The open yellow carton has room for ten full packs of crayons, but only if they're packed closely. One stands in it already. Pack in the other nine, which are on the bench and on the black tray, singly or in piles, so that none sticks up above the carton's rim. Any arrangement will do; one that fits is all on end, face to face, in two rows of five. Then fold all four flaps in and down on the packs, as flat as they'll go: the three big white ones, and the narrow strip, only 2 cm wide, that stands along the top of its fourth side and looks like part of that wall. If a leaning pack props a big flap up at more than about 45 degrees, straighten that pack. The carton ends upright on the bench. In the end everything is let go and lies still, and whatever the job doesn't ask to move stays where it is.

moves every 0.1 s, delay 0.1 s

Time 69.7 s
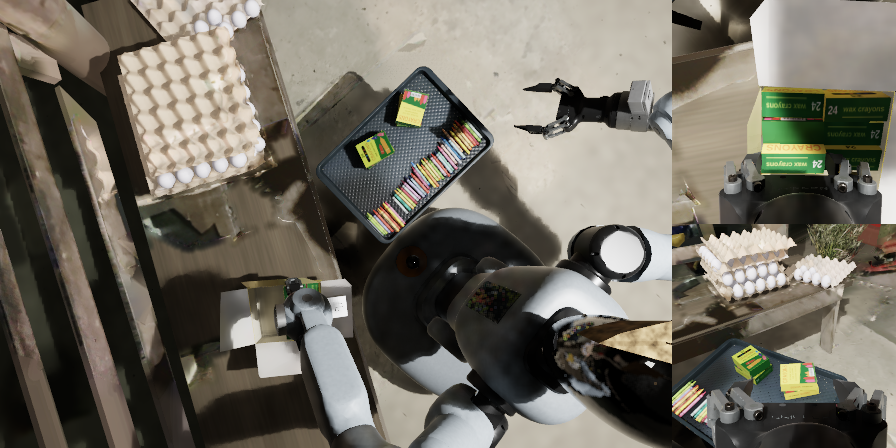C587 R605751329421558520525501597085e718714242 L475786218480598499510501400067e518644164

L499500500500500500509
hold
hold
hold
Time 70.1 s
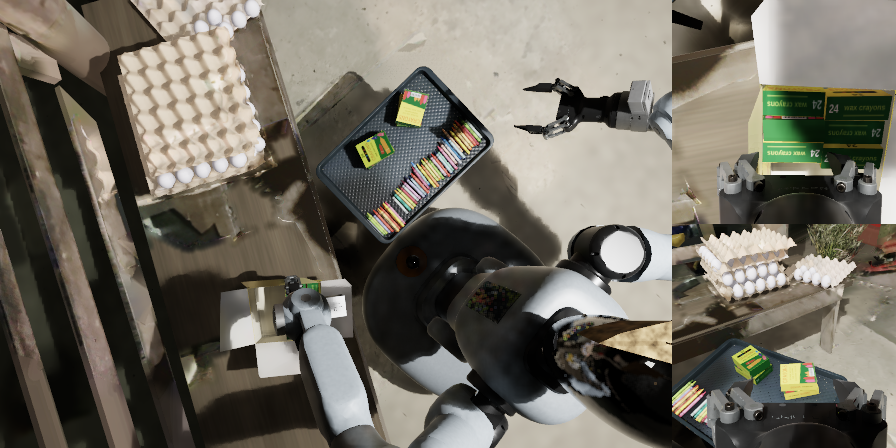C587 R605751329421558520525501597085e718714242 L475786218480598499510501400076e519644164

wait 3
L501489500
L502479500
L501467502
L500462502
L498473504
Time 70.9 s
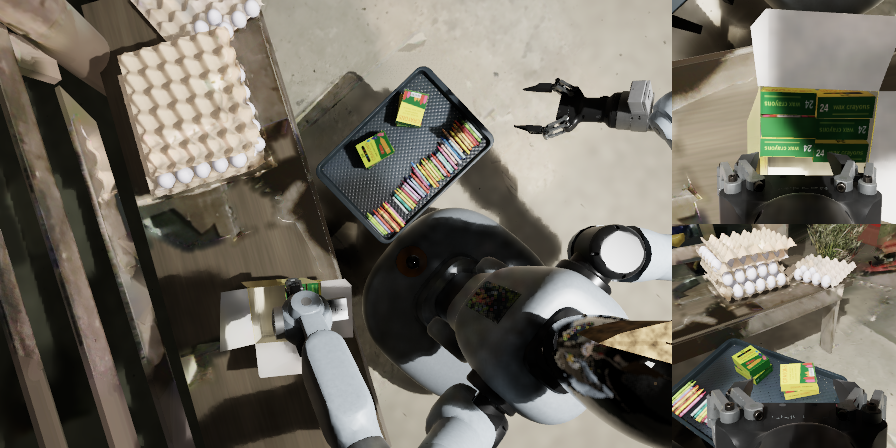C587 R605751329421558520525501597085e718714242 L476777217481598498510500400076e523642161

L497489504
L500498501
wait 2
L501495503501500500510
L502490504502500499510
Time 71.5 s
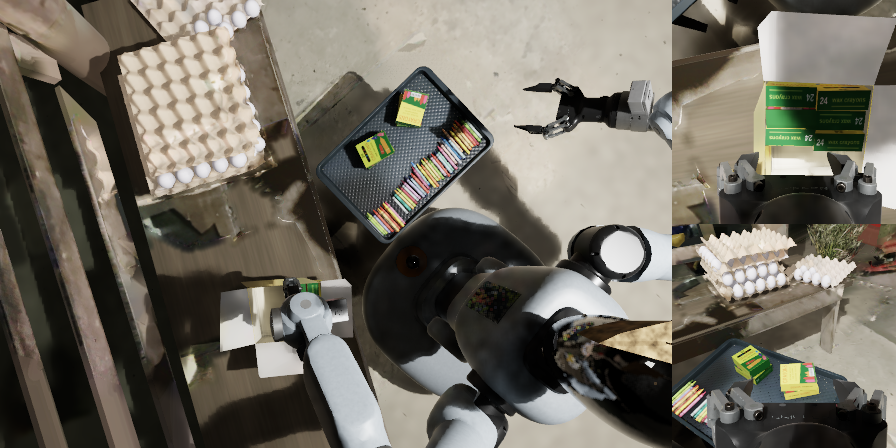C587 R605751329421558520525501597085e718714242 L476773218480598499510501400077e526640158

L506491517508499498508
L509494529514497497500
L514504541521494495500
L518513548526492494500
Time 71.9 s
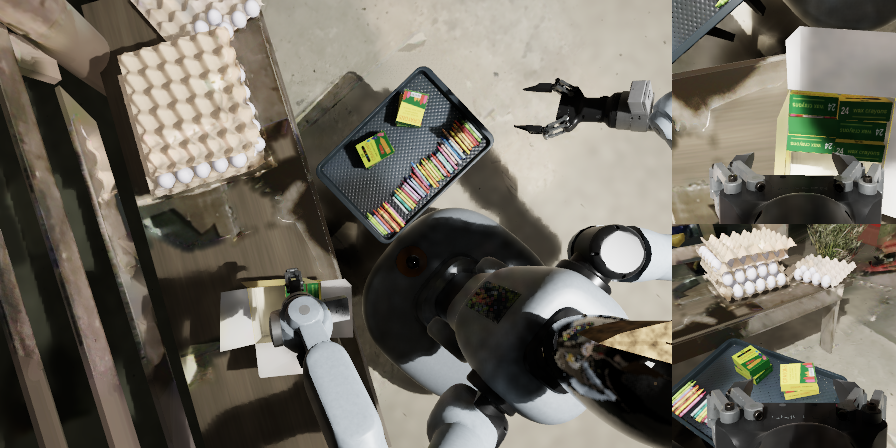C587 R605751329421558520525501597085e718714242 L478770226483598512513515402086e525642153

L521520549525491492500
L524523548524491491500
L522523549521490489500
L524525547517489486500
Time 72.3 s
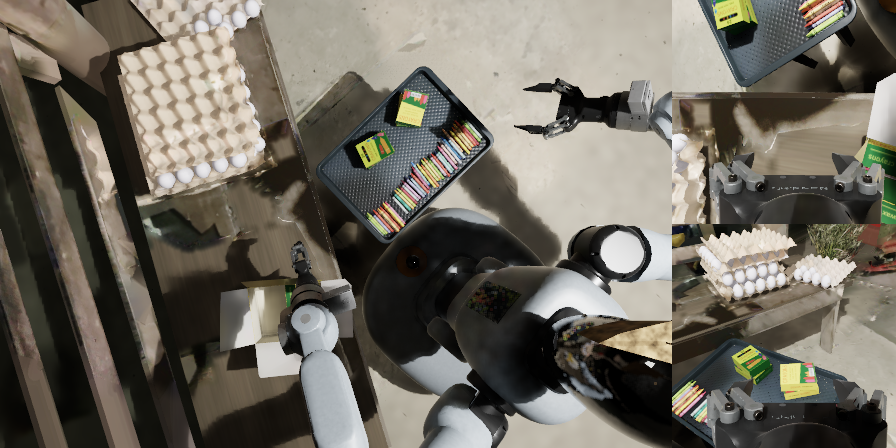C587 R605751329421558520525501597085e718714242 L485776247488588545529546416086e514651148

L521525549513490484500
L520525548511492482500
L518525550508494479500e462539530
L518527549505496477500
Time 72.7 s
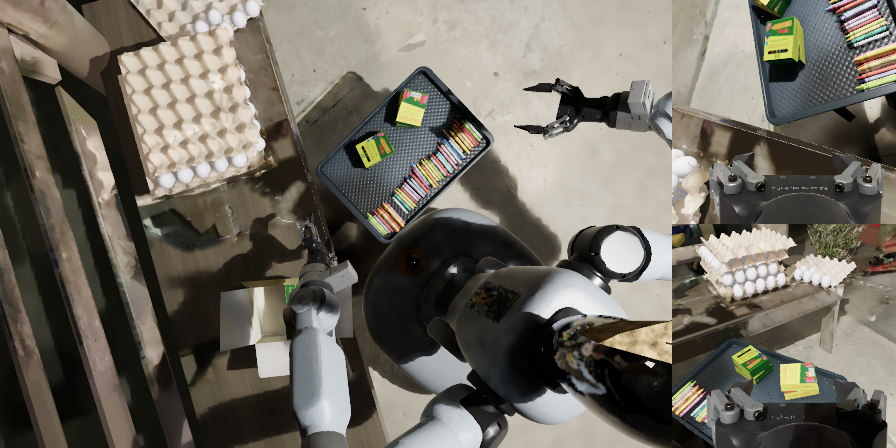C587 R605751329421558520525501597085e718714242 L494786267502580560552551431086e499663156

L515527550502501474500
L515527549501505472500
L509528550501509473500
L510529549501513472500
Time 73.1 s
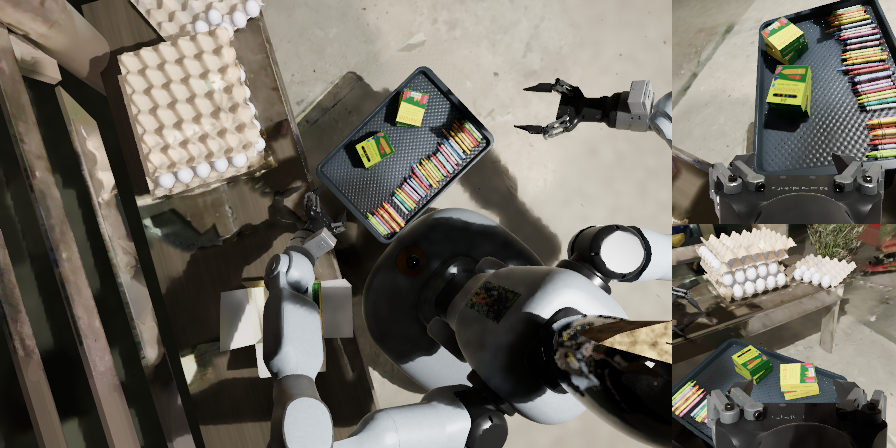C587 R605751329421558520525501597085e718714242 L503796286535571561565529429086e487683173

L508529548502515474500
L505529547504516477500
L501523536504512484500
L497517527503508490500
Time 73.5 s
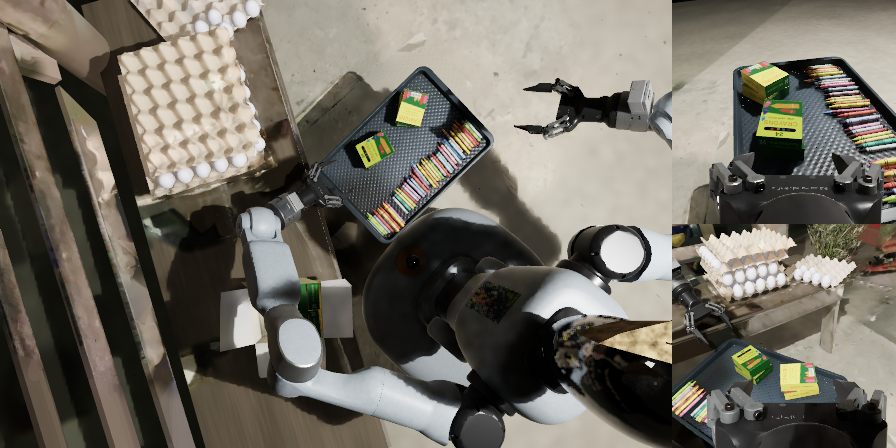C587 R605751329421558520525501597085e718714242 L511806302571550549552508415086e484713197

L494508515502503496500
L493503508
L495500502
L498500501
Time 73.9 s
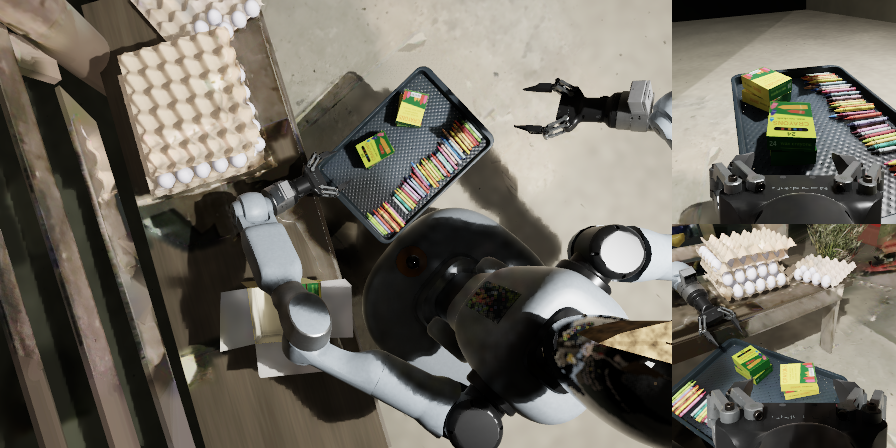C587 R605751329421558520525501597085e718714242 L510809307577545546548507413086e488727206

hold
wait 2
L507504504
L514508508
L525512512
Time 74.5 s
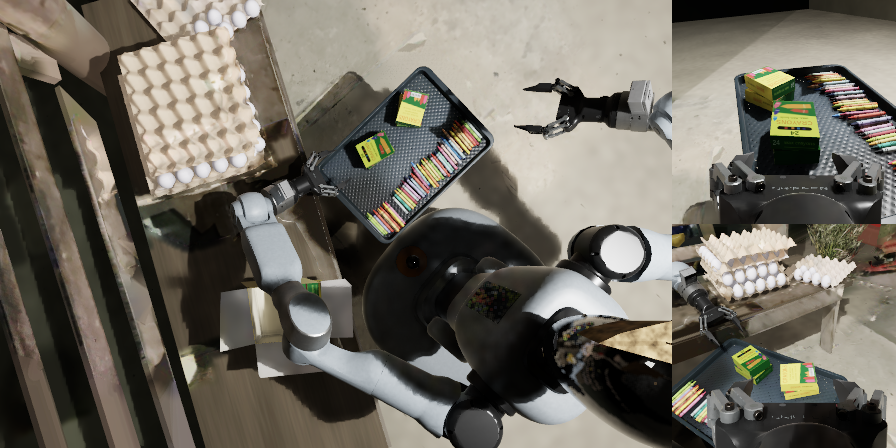C587 R605751329421558520525501597085e718714242 L510810309576545547549507413086e488728206

L530515513
L528514512
L523513510
L515509507
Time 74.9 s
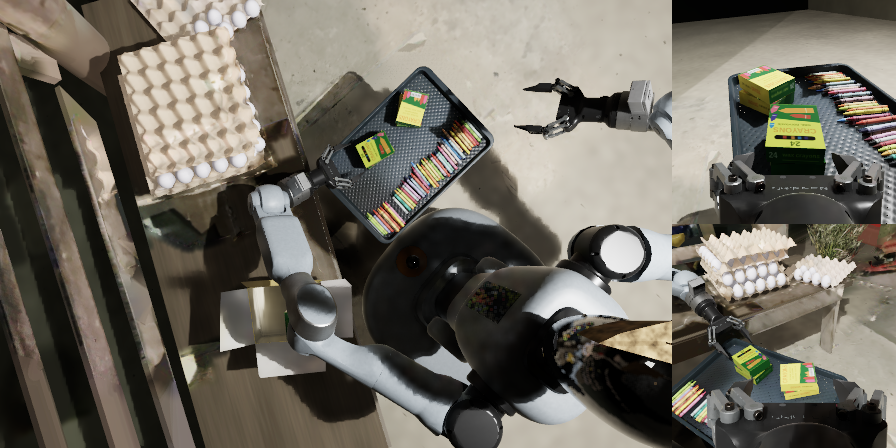C587 R605751329421558520525501597085e718714242 L520814314576544547549508413086e491729210

L510506504
L504504501
L502502500e499504497
L501502499e499504496
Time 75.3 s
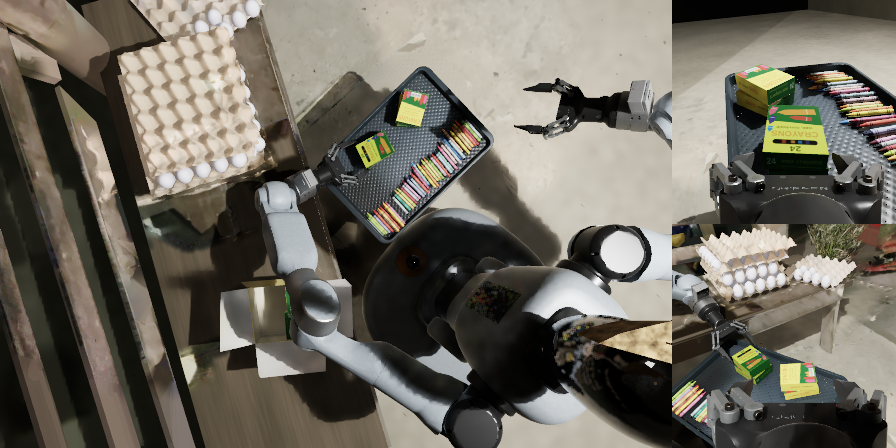C587 R605751329421558520525501597085e718714242 L523816316577545546549507413086e492731212

hold
hold
hold
hold
L500500500499500500464
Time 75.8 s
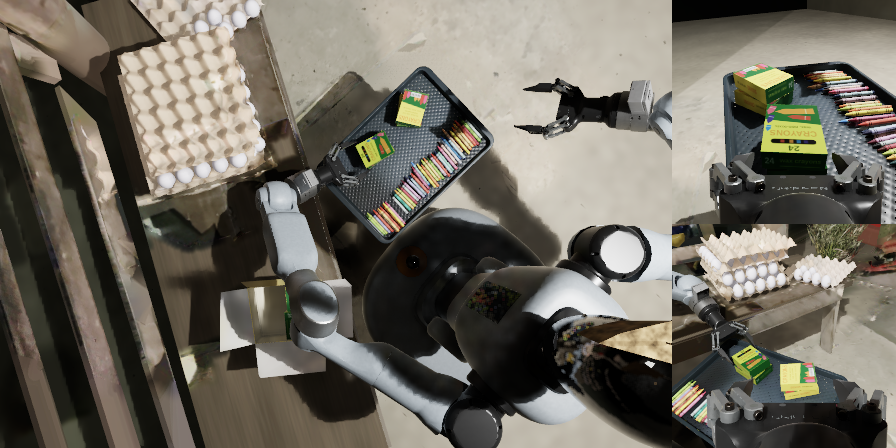C587 R605751329421558520525501597085e718714242 L524816316577544546549507413086e492732211

L500500500500500500464
L500500500500500500473
L500500500500500500485
L500500500500500500485
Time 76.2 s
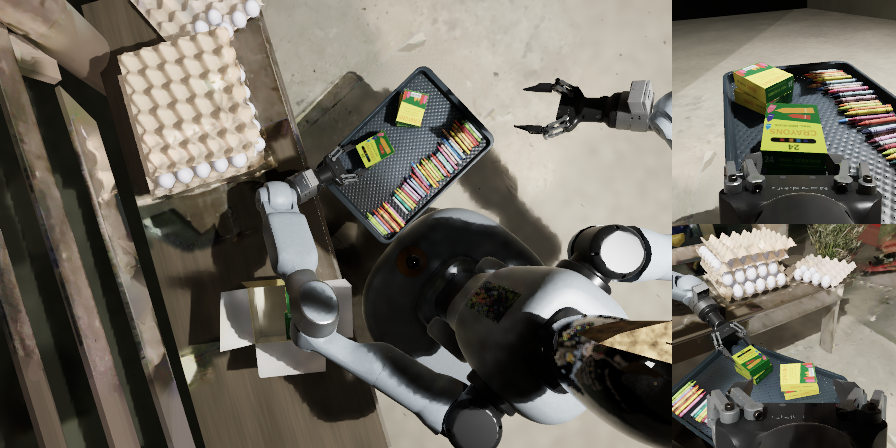C587 R605751329421558520525501597085e718714242 L524817316577545546549507413066e492731211

L500500500500500500485
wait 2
L499496500
L498492499
L497480499
L495470499
L492460494500500503490
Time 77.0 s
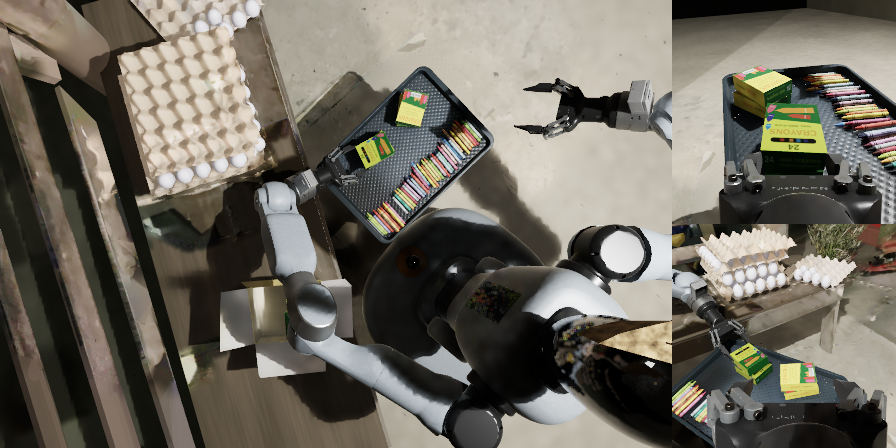C587 R605751329421558520525501597085e718714242 L523813314577545546549506413066e490727209

L490457487500500505490
L486457475499501510490
L484460466498501514490
L482460460497501516490e494438456
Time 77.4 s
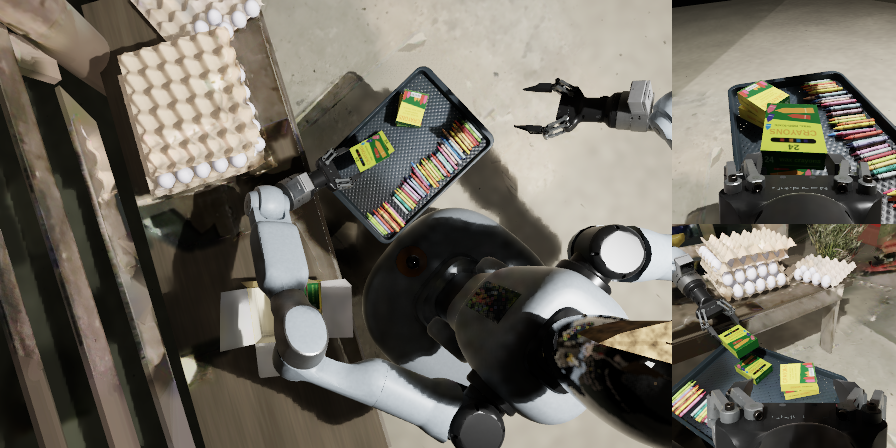C587 R605751329421558520525501597085e718714242 L517798308571554545548510413066e486710200

L482461458497501516490e500443454
L483462458497501516490
L482464457496502517490
L480465456496502517490
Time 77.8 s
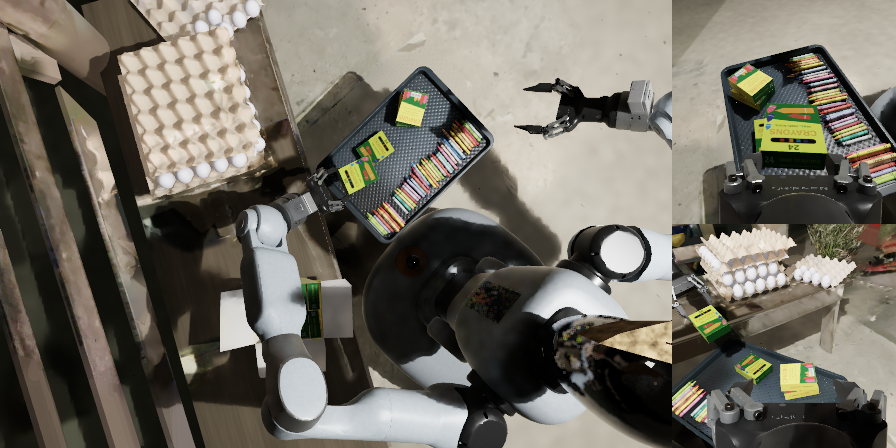C587 R605751329421558520525501597085e718714242 L509784291557571541544516412066e486687182

L479467455496502517490
L478470454495502518490
L478471454495503518490
L478474452495503518490
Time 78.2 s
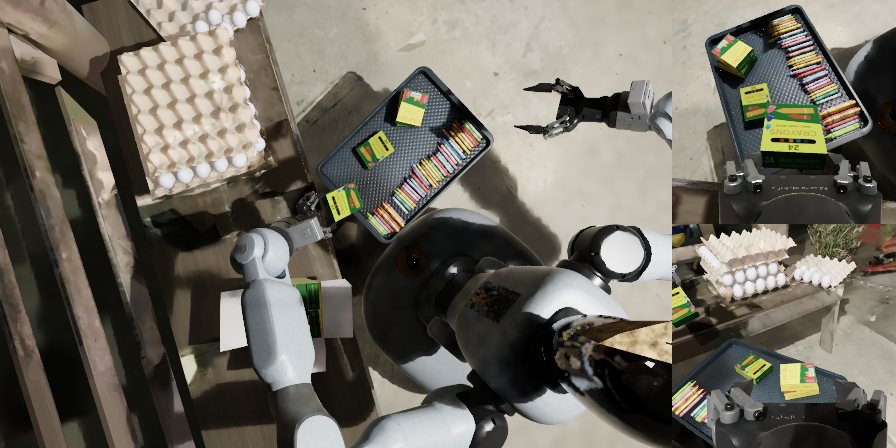C587 R605751329421558520525501597085e718714242 L499772272538586535537520409066e493670167

L476476451494502518490
L477480450493503518490
L475482451493503519490
L475487449493503519490
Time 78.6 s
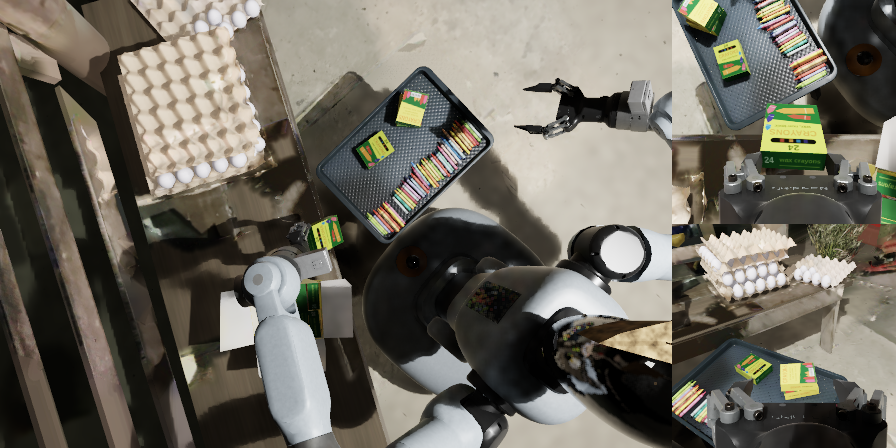C587 R605751329421558520525501597085e718714242 L489764253515596525528520406066e503660152

L475490448492503519490
L476494447491503518490
L476496448491503518490
L476500447491503518490
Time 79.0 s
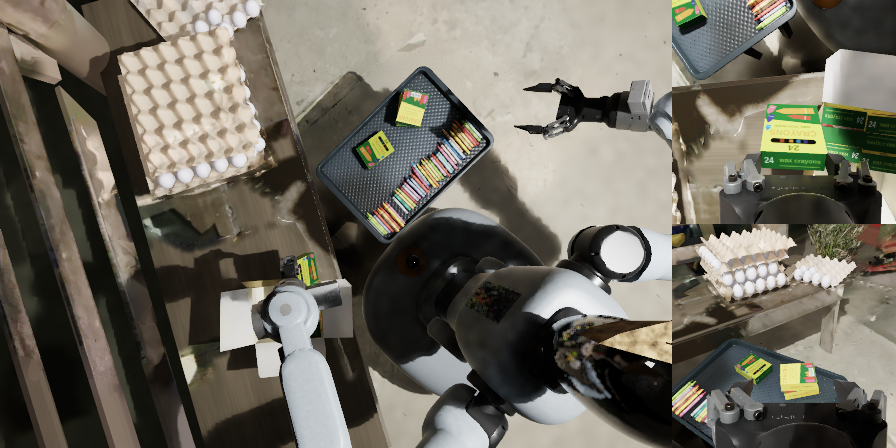C587 R605751329421558520525501597085e718714242 L477760232488598513518515403066e512655141

L476502447490503518490
L478504449490503516490
L479505452490503515490
L485505464493501511490
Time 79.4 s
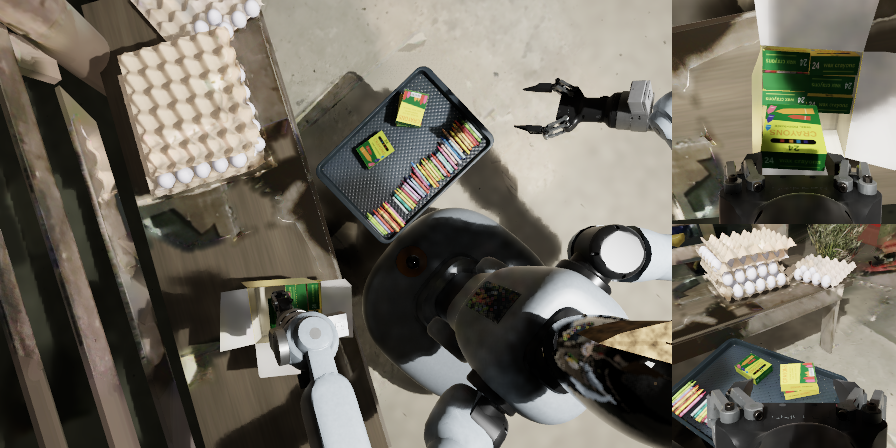C587 R605751329421558520525501597085e718714242 L467761211464593500511504401066e519653132

L491504476495501507490
L495501489498501504490
L499500496
hold
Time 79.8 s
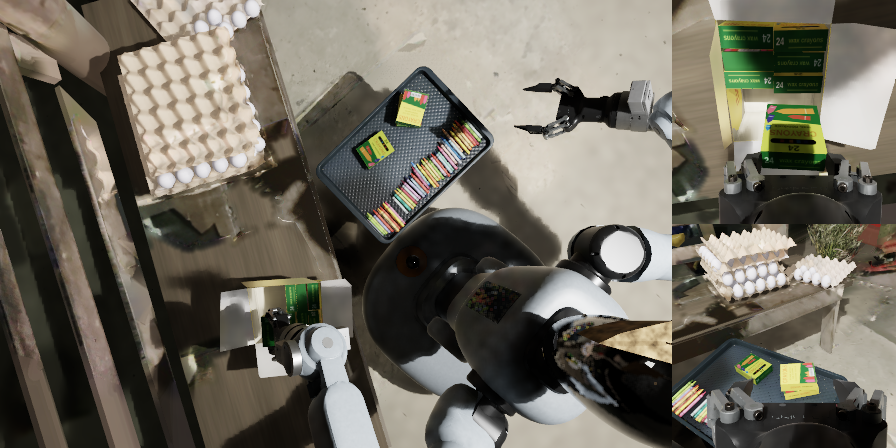C587 R605751329421558520525501597085e718714242 L463763202456590495509499400066e522652130

hold
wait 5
L500507500
L500514500
L502524498
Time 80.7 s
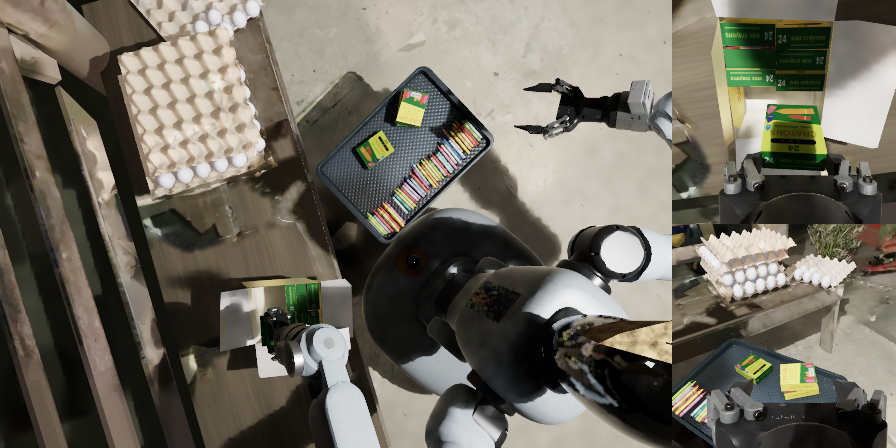C587 R605751329421558520525501597085e718714242 L463763203455589496509500400066e522652130

L503530498
L505532497
L506531496
L506530496
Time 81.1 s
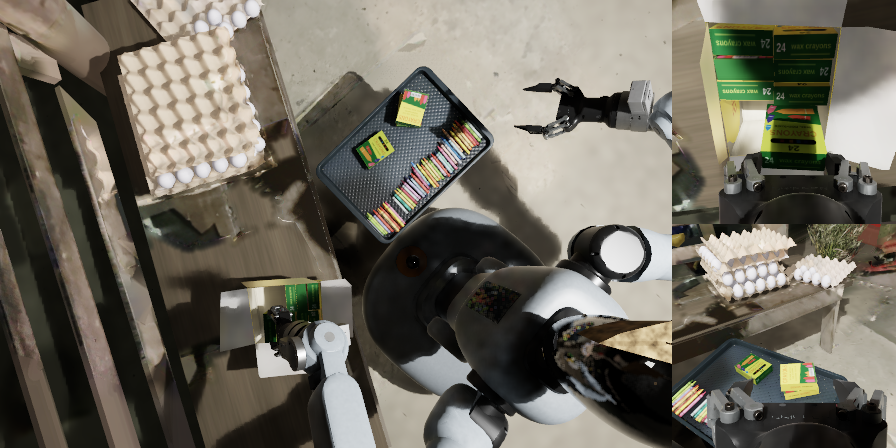C587 R605751329421558520525501597085e718714242 L463774202455589496509500400066e517654133

L507529496
L507522495
L507515495
L506509496
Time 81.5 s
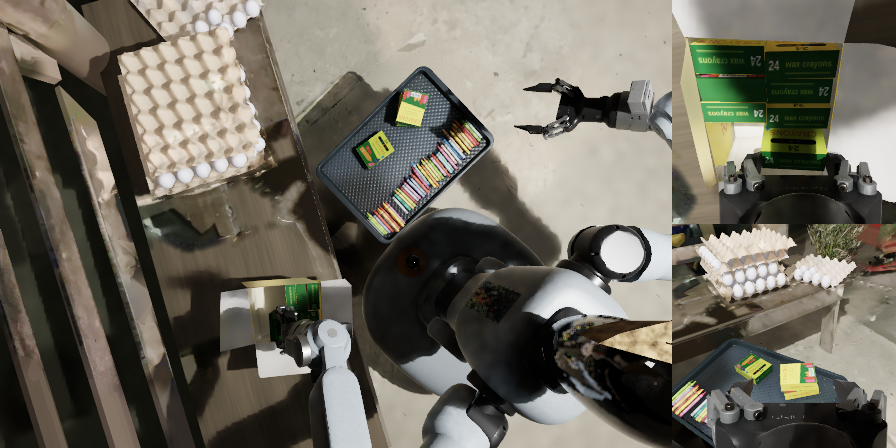C587 R605751329421558520525501597085e718714242 L465783201455589496509500400066e512656136

L506508496
L504505497
L502503498
L501502499
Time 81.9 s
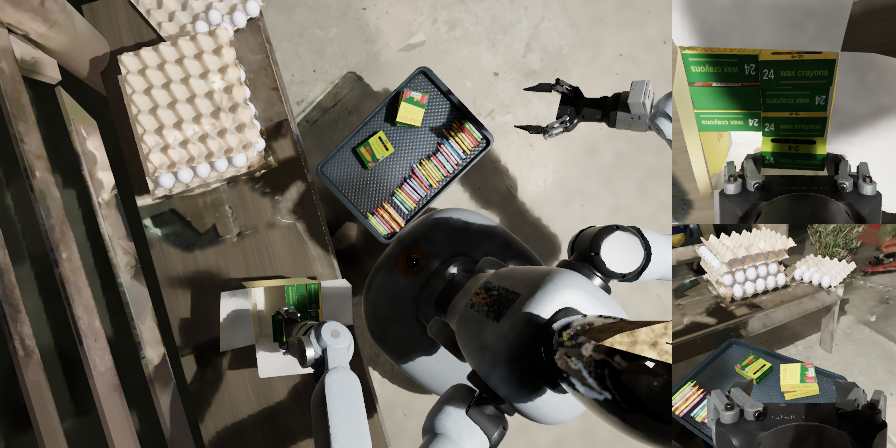C587 R605751329421558520525501597085e718714242 L466785200455589496509500400066e512657136

L502502499
L502502499
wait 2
L501501500500499499514
L501500500500499500511
L499500499500500500509
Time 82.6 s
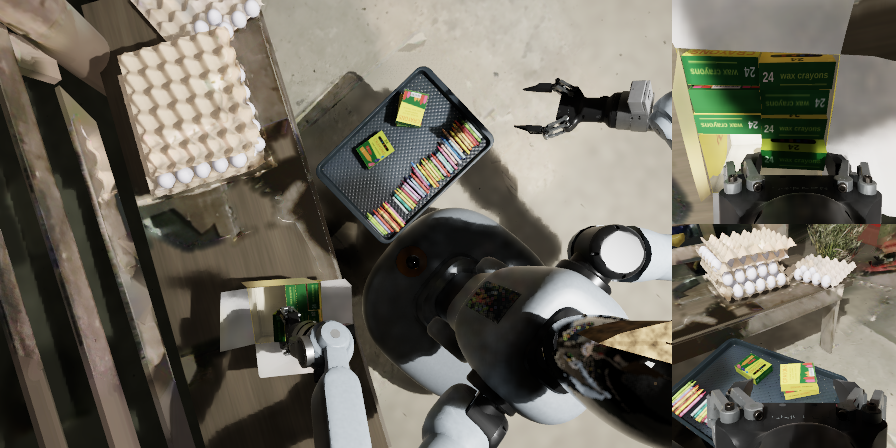C587 R605751329421558520525501597085e718714242 L467786200456589496510500400071e512657136

hold
hold
hold
hold
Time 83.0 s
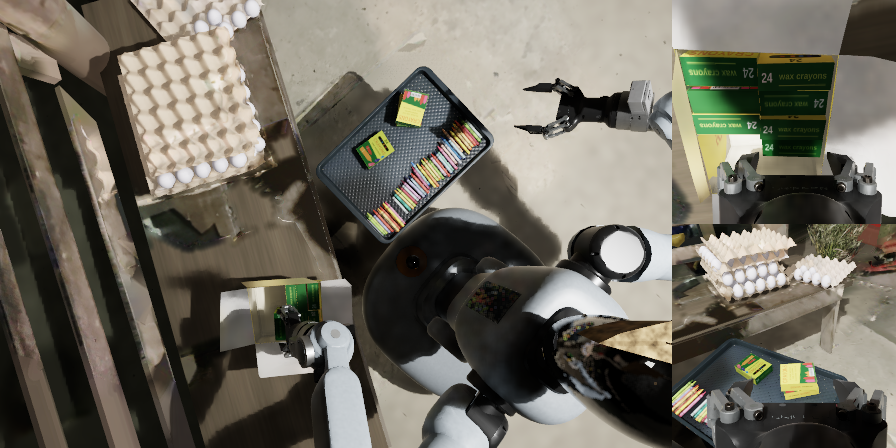C587 R605751329421558520525501597085e718714242 L467786200456590496509500400076e512657136

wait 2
L501489501
L501478501
L500467502
L501461503
L499474503
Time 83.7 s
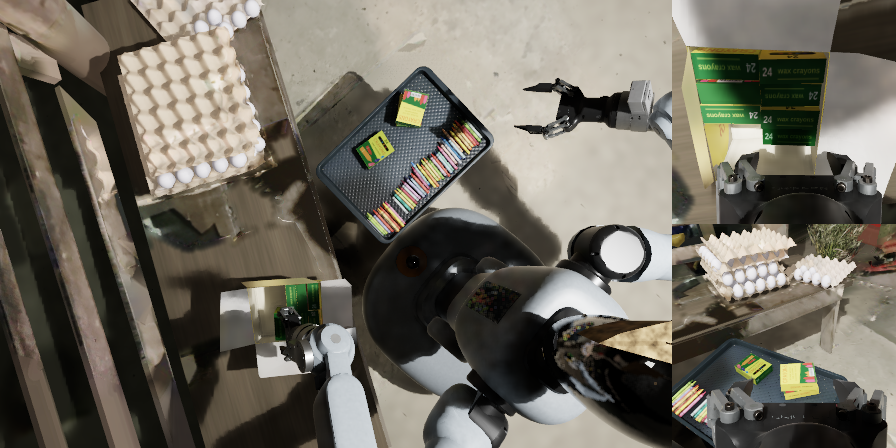C587 R605751329421558520525501597085e718714242 L468777199457590495510499400076e517655133

L498489503
L500499500
hold
L501495502499500499511
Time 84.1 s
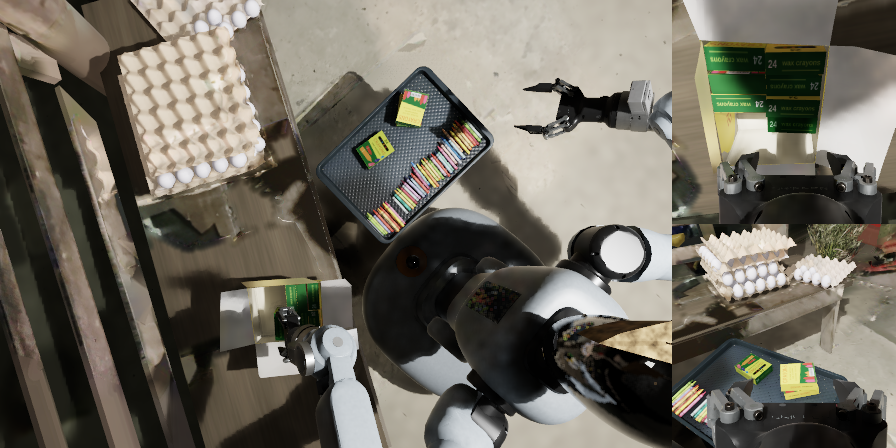C587 R605751329421558520525501597085e718714242 L468773200456590496510500400076e520653131

L502490504499499498511
L503486517501497492508
L506485529501495485500
L506492544502493481500
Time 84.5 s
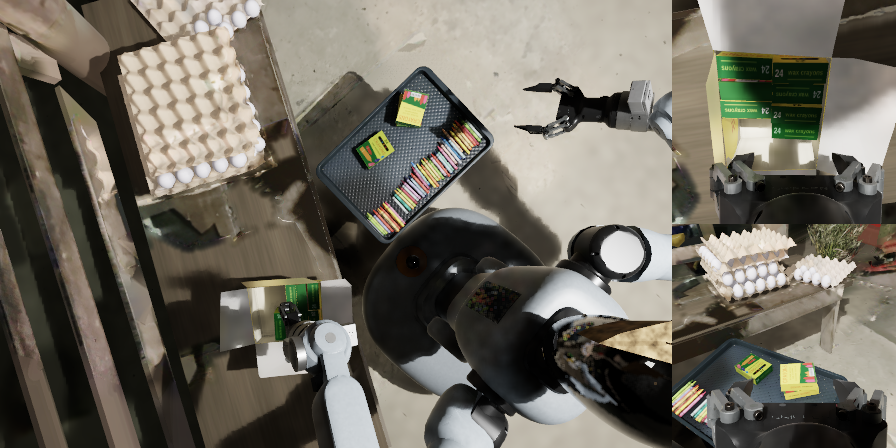C587 R605751329421558520525501597085e718714242 L471770204466594494513498401086e519653134

L508500553503493478500
L511509554504494479500
L512512554505494482500
L517517552506495483500
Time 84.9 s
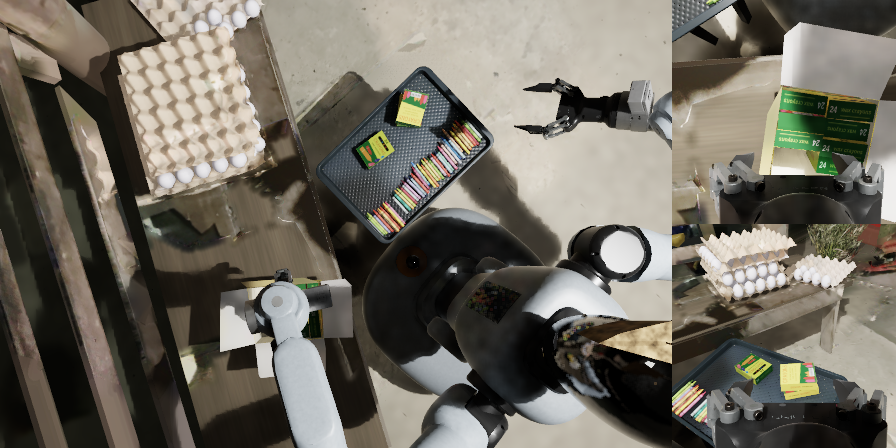C587 R605751329421558520525501597085e718714242 L476770224496600497522498403086e508655149

L517519551506496484500
L519522550506496485500
L520523550506496486500
L521525548506496486500
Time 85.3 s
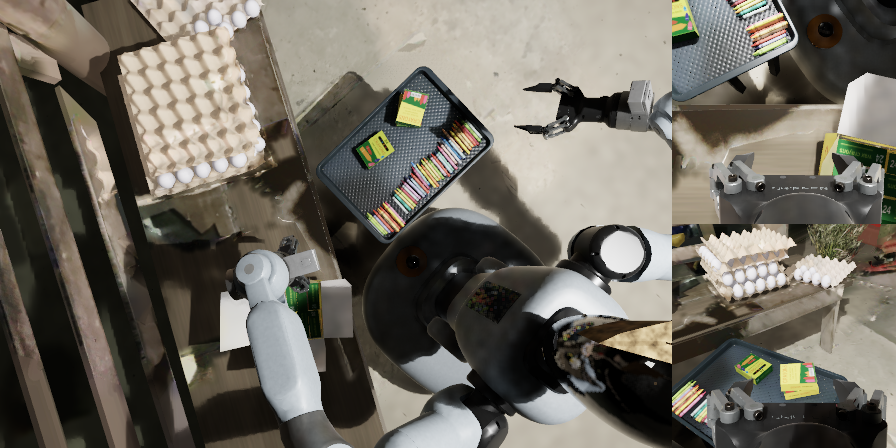C587 R605751329421558520525501597085e718714242 L485778244519598506529501404086e498663163

L521526548506496486500
L522527547507495486500
L522527547507495486500
L522528545507495486500
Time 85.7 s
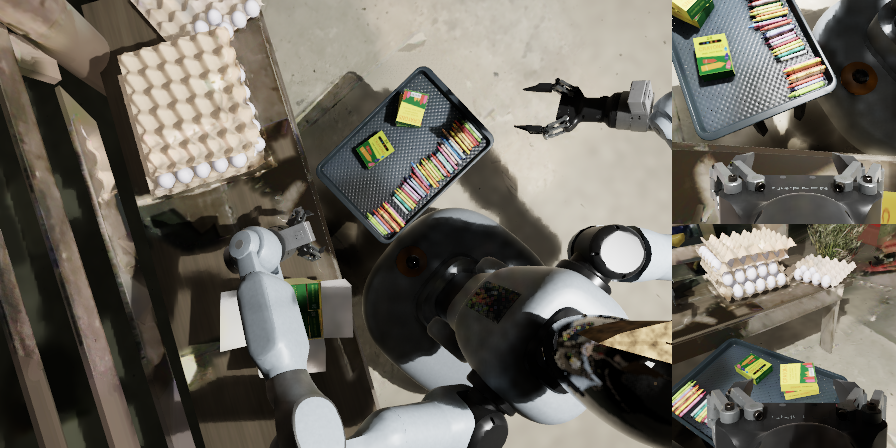C587 R605751329421558520525501597085e718714242 L493788263537591518535503407086e491675175

L522528546507495487500
L522529545508494487500
L522530546508494486500
L522531544508493486500
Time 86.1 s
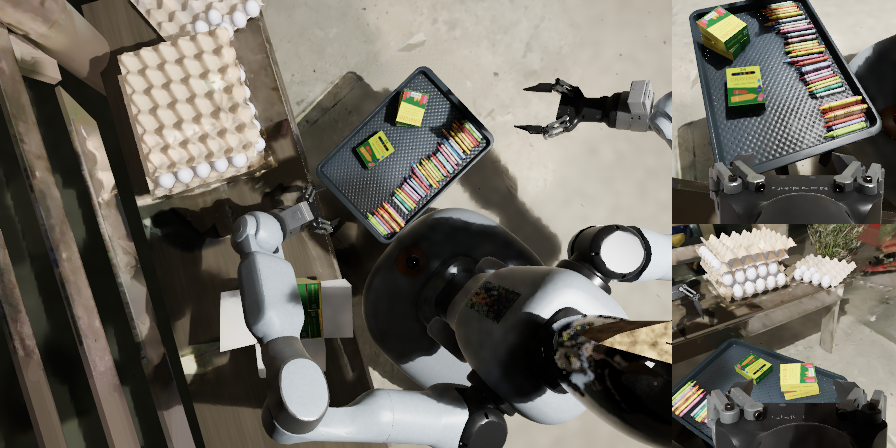C587 R605751329421558520525501597085e718714242 L502798282552580531544506410086e486690185

L521531545508493486500
L519530543508492486500
L516530542508492486500
L512522530505494490500
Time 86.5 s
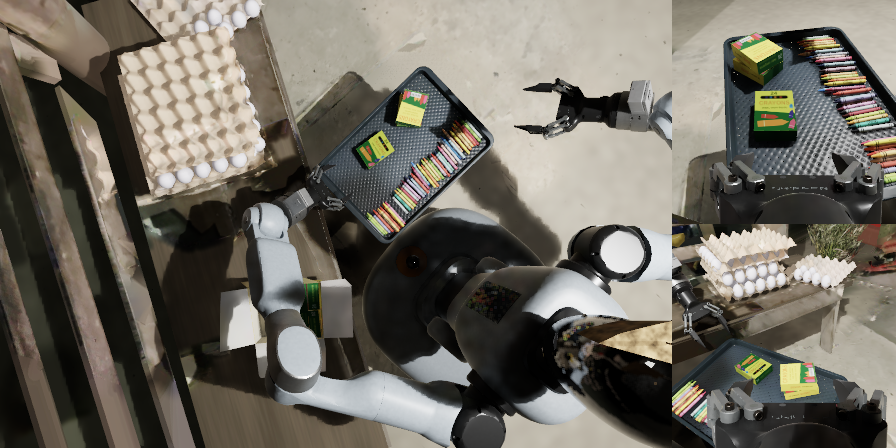C587 R605751329421558520525501597085e718714242 L510809300562563546554507416086e484708194

L508516520503496494500
L503505511502498497500
L501503504
hold
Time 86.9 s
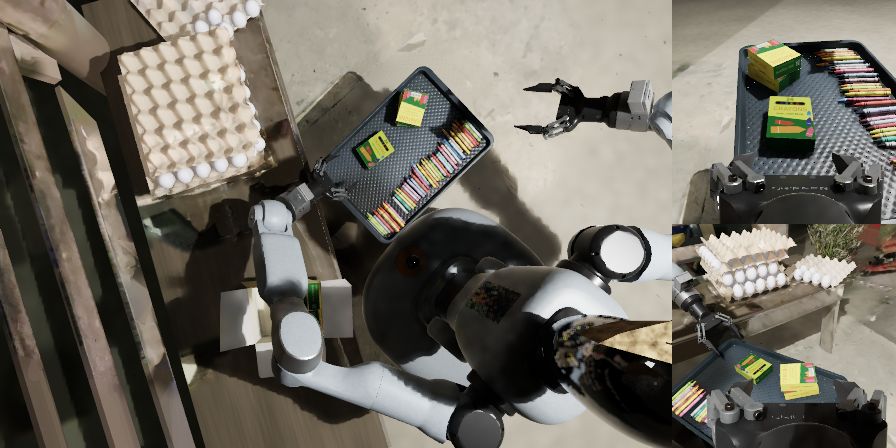C587 R605751329421558520525501597085e718714242 L513814306565557551559506419086e484718198

L502500501
L502500501
L502500501
hold
hold
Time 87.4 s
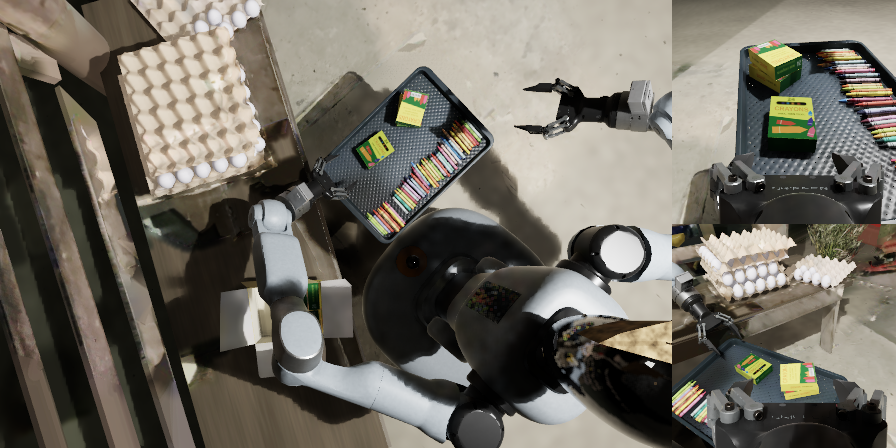C587 R605751329421558520525501597085e718714242 L513814307565556551559506419086e484719198

hold
L507505505
L513510509
L520516514
L522519516
L520518515
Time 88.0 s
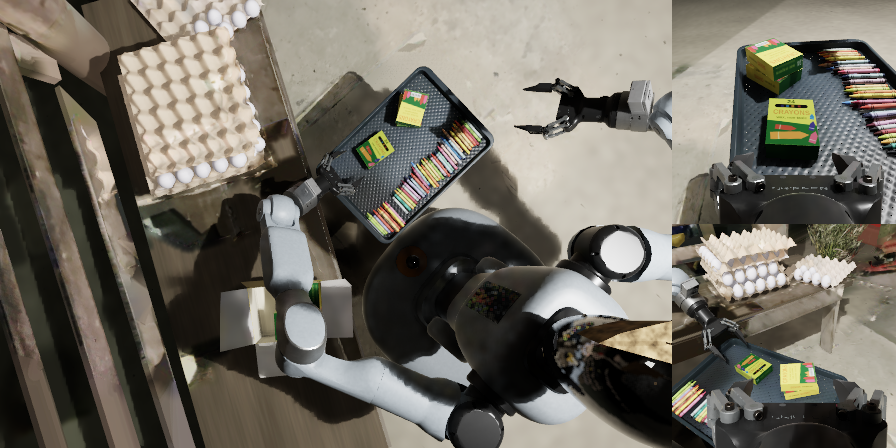C587 R605751329421558520525501597085e718714242 L519819311565556551559506419086e486721202

L516515512
L509510509
L505507506
L501504503
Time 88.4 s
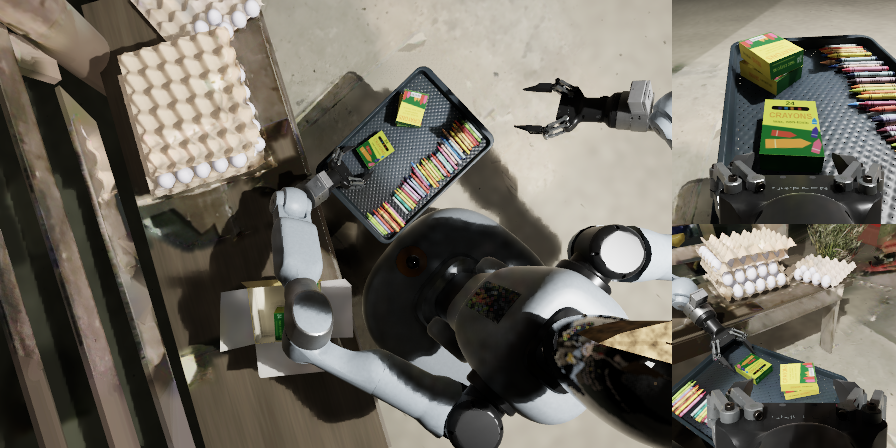C587 R605751329421558520525501597085e718714242 L525824315565556551558505419086e489725207

L499502501
hold
hold
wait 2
L500500500500500500464
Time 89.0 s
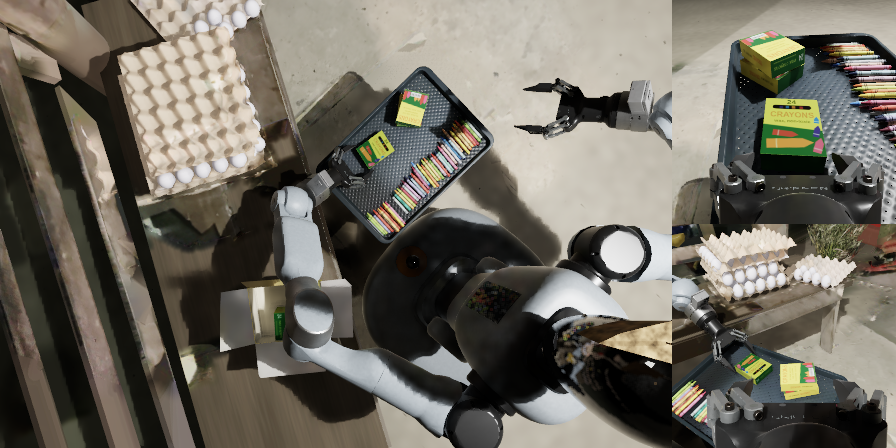C587 R605751329421558520525501597085e718714242 L525824316565556551559506419086e489726208

L500500500500500500464
L500500500500500500473
L500500500500500500485
L500500500500500500485
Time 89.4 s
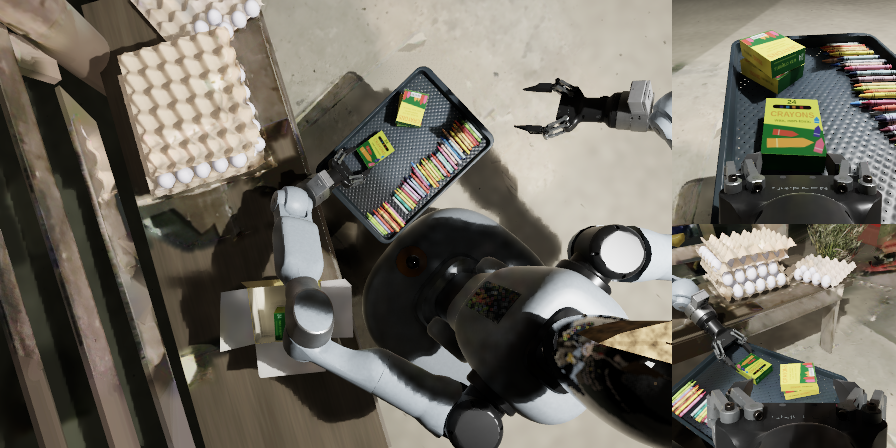C587 R605751329421558520525501597085e718714242 L525824316565556551559506419066e489725207

L500500500500500500485
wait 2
L500496499
L499492499
L498480498
L496470498
L493460494501500502490
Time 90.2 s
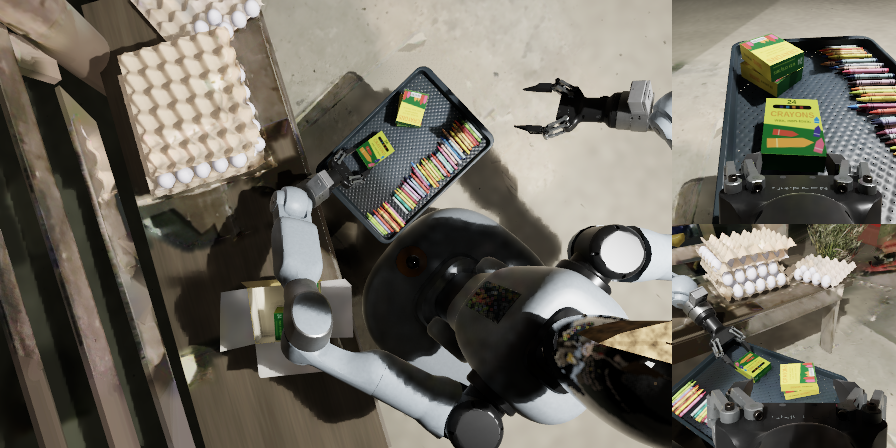C587 R605751329421558520525501597085e718714242 L524820315565557551559505419066e488722206

L492456488500500504490
L487454478499501509490
L484455470499501512490
L482455465498501514490
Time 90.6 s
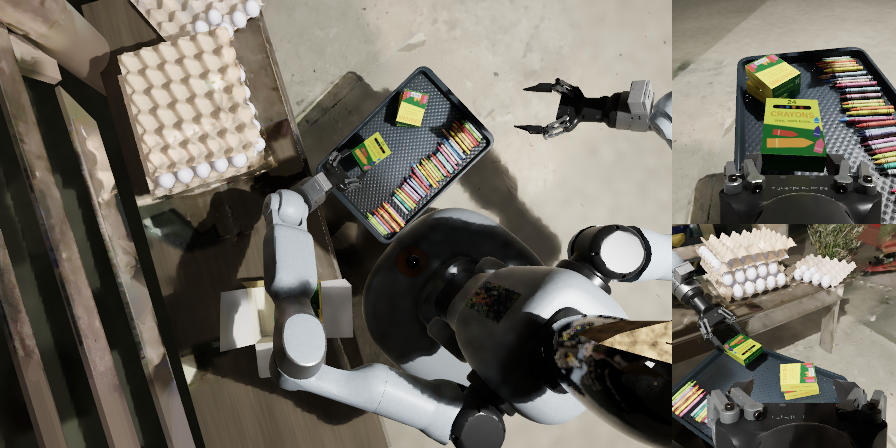C587 R605751329421558520525501597085e718714242 L519804309559563550558510419066e485706197

L482457462497501515490
L482458462497502516490
L481458462498502516490
L479460461497502516490
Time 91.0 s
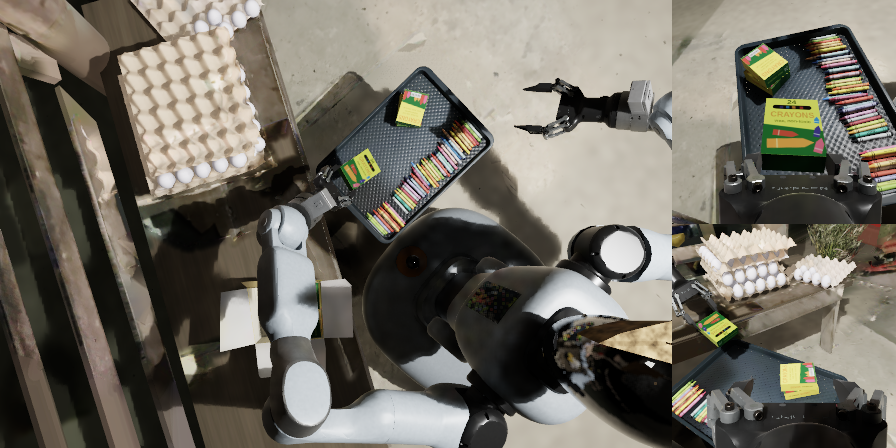C587 R605751329421558520525501597085e718714242 L510788294544577547554519418066e487684182

L479461460496502516490
L478463459496502516490
L478464458496503516490
L476467456495503517490
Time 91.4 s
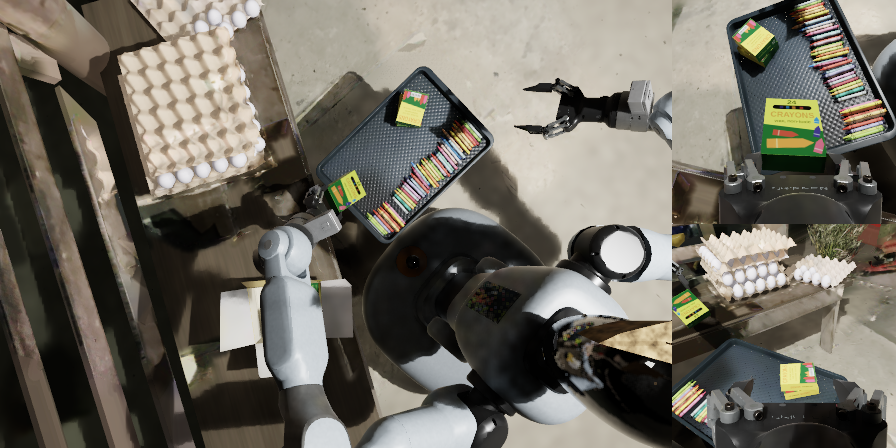C587 R605751329421558520525501597085e718714242 L501774278526587541546526415066e495668167

L476469456494503517490
L475473454493503518490
L474476454493503518490
L474480452492503518490
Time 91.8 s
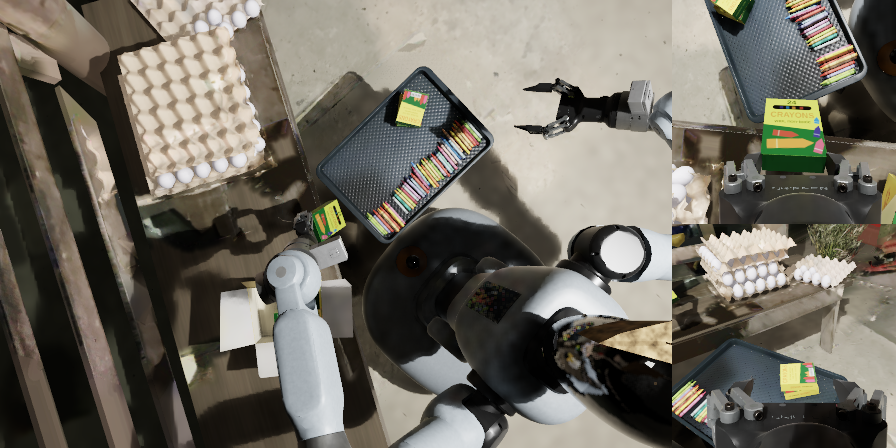C587 R605751329421558520525501597085e718714242 L490763260504595531535528411066e505657154

L473484451492503518490
L473490449491503518490
L473494448490503518490
L474499448489503517490
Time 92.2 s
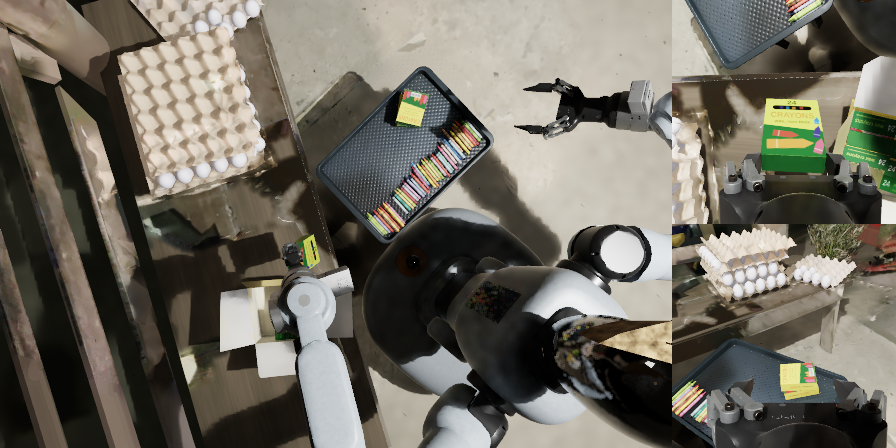C587 R605751329421558520525501597085e718714242 L477757240479596520524524406066e515651144

L474502448489503517490
L473506447488503517490
L474508448487503516490
L476511451487502515490
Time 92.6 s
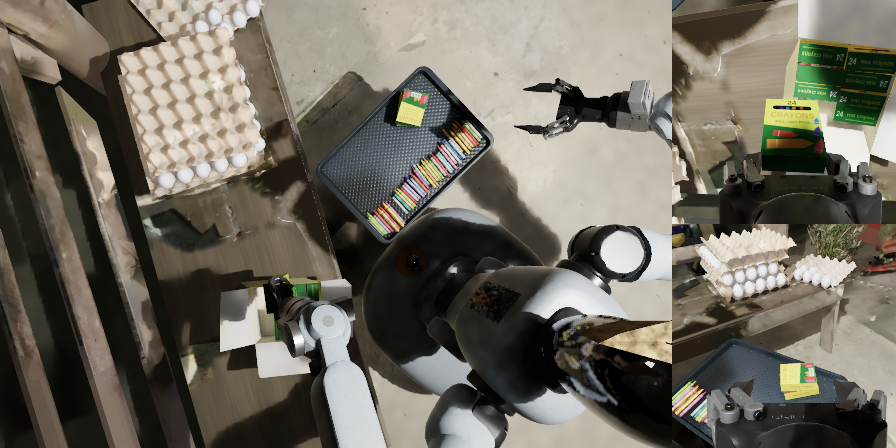C587 R605751329421558520525501597085e718714242 L465758220456590506514513402066e522648138

L477512453488502514490
L485510464491501509490
L491507475494500506490
L495503489497501503490
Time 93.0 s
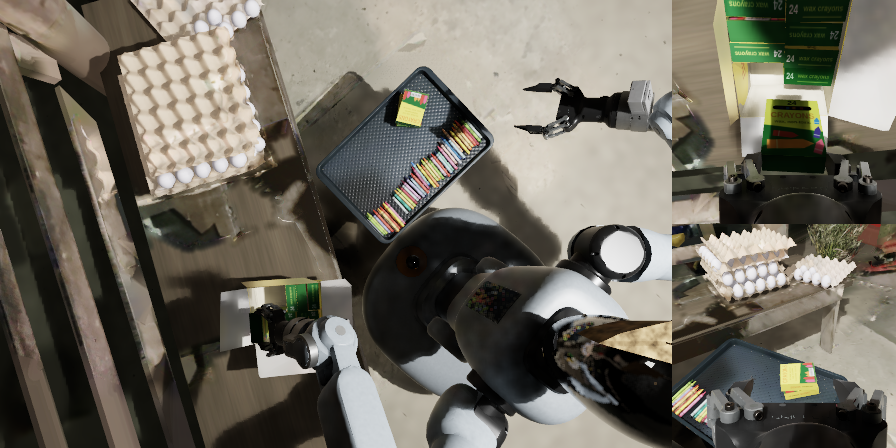C587 R605751329421558520525501597085e718714242 L456761204441581495511501401066e525645139

L500502495
hold
hold
hold
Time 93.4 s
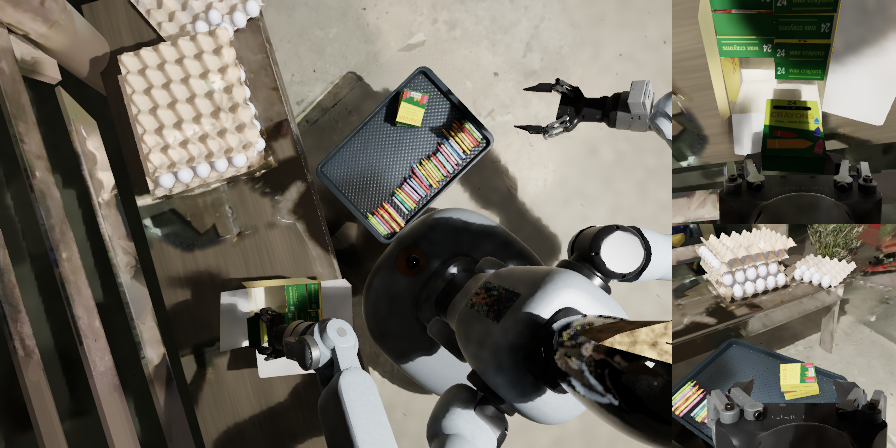C587 R605751329421558520525501597085e718714242 L456762202440580493510499400066e526645140

hold
L501506499
L502513499
L503524498
L503531498
L504533496
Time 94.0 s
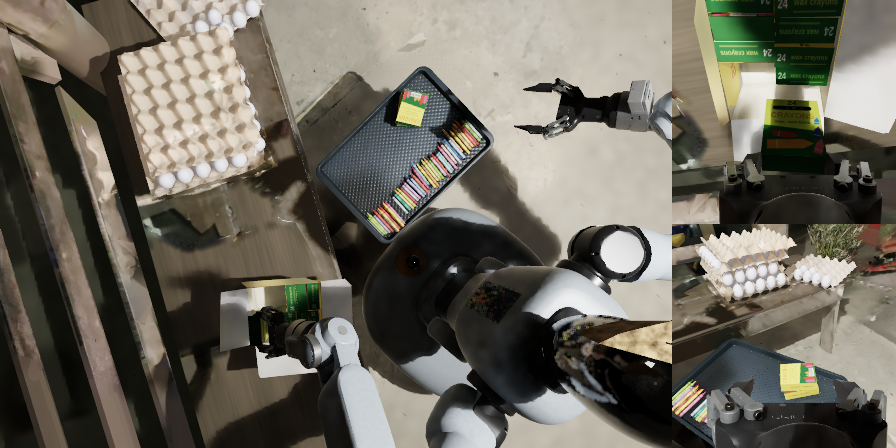C587 R605751329421558520525501597085e718714242 L455767202439579494510500400066e523646142

L504531496
L504529496
L504529496
L505522495
